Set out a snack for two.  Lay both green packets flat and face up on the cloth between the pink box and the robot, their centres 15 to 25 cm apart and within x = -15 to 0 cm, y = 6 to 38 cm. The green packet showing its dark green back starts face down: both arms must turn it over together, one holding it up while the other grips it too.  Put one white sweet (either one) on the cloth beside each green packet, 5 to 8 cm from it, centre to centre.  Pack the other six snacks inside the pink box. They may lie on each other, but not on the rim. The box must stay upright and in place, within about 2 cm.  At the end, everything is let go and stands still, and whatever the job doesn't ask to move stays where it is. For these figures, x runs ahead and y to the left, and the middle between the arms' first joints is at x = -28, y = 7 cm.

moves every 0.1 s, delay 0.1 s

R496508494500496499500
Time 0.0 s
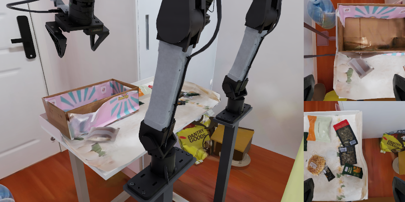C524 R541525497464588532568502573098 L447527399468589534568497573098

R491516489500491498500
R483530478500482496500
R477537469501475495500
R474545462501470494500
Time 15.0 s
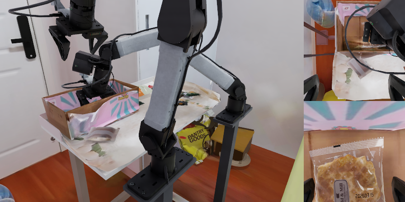C524 R441590440466591522570509570097 L447531400468589533567497574087

R521431514500499504500 L523545499500481502500
R531424519500499506500 L523552498500476502500
R549428526501499505500 L523558497500473502500
R558437530501499504500 L521560495500471503500
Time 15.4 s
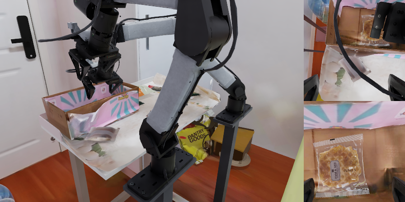C524 R449574442467592523571508570097 L455547402462588529558498582087

R563451530502498502500 L519561494500470503500
R565460530502497500500 L516561494501469504500
R566463529502497500500 L509555493501470505500
R566463529502497500500 L504549492501471505500
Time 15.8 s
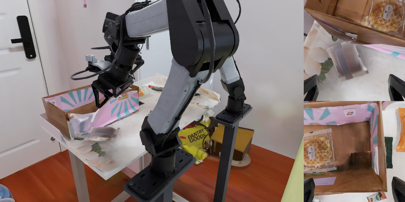C524 R471559451467591525571507570097 L464569403455588518538501592087

R568463527502497499500 L498540493501474505500
R568464527502496499500 L496535493501478504500
R567466526501496500500 L495524494501485504500
R567468525501496500500 L496517494500491503500
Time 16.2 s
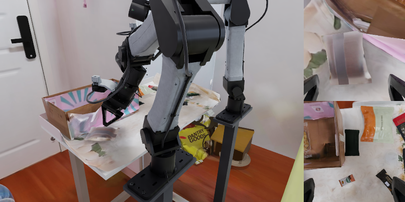C524 R493547461469591528571503570097 L464583402450586508517501599087

R562474521501495499500 L497509495499495503500
R557480519501495499500 L498505496499497502500
R545494514500494499500 L498503497
R537504510500494498500 L499502497
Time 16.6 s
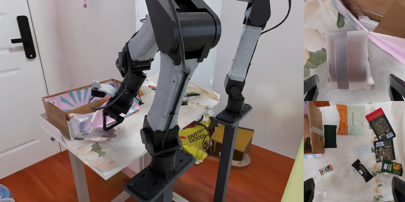C524 R514538469470590530572501570097 L463586401449586506511500599087

R523512503499494498500 L499502497
R511514499499495499500 L499502496
R504510497499496500500 L499502496
R503505497498497501500 L499502496
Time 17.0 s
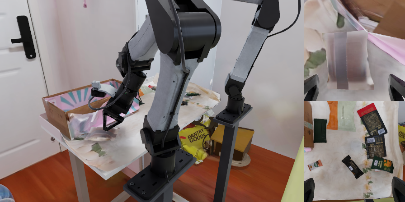C524 R521540471471591530570499572097 L463586401449586506511500599087

R502501497498498501500 L499502497
R502500497499498502500 L499502497
R502500498 L499501497
R502500498 L499501498
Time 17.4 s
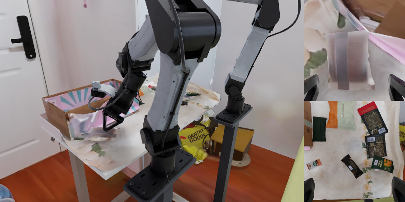C524 R521541471472591529569498572097 L463586401448585506511500599087

R502500498 L500501498
R502500498 L500501498
R502500498 L499501498
R502500498 L500501498
R502500498 L500501498
R501500498 L500502498
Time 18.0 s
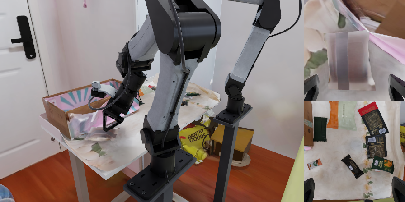C524 R521541471470591529569499573097 L463586401448585505511500599087

L500501498
L500501498
hold
hold
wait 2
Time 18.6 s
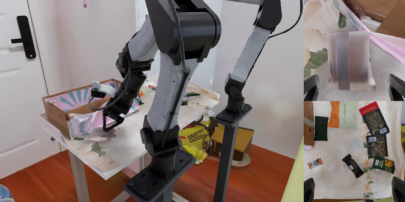C524 R522541470470591528568500573097 L463586401448585505510501599087

hold
hold
hold
L499503500
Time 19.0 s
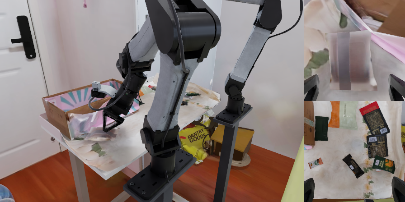C524 R522541470470591528568500573097 L463586400447585504510501599087

L499506500
L499509500
L499510499
L499508498
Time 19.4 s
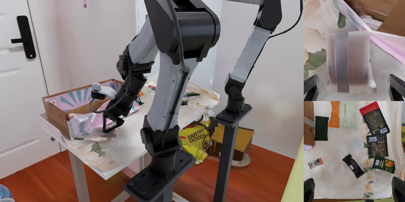C524 R522541470470591528568500573097 L463588401447585505510500599087

L498508498
L498509499
L499510499
L499510498
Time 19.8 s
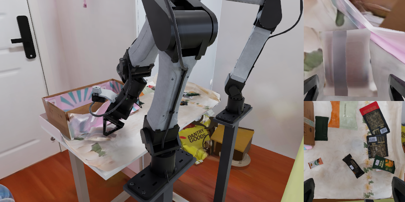C524 R522541470470591528568500573097 L463591401447584506510500599087

L498508498
L498508498
L498509498
L498510497
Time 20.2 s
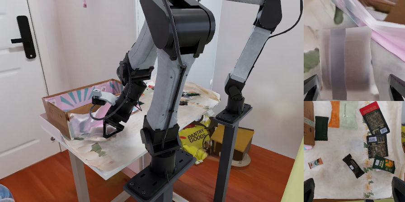C524 R522541470470591528568500573097 L463593401447584506510500599087

L498510497
L498508497
L498508498
L498508498
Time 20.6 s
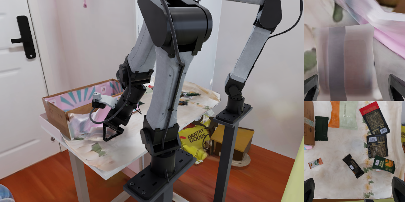C524 R522541470470591528568500573097 L462596401446584506510500599087

L498510498
L498511498
L499508497
L499508497
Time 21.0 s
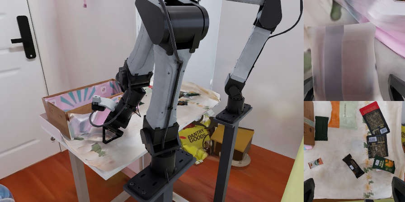C524 R522541470470591528568500573097 L462598401446584506510500600087

L500500500500500500500
L500500500
hold
hold
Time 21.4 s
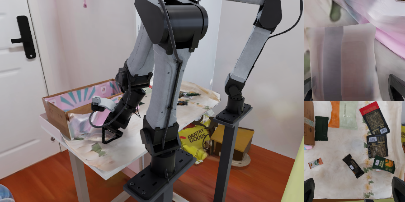C524 R522541470470591528568500573097 L461598402446584506510499600086

L500500499500500500495
L500500499500500500495
L500500499500500500491
L500500499500500499491
L500500499500500499491
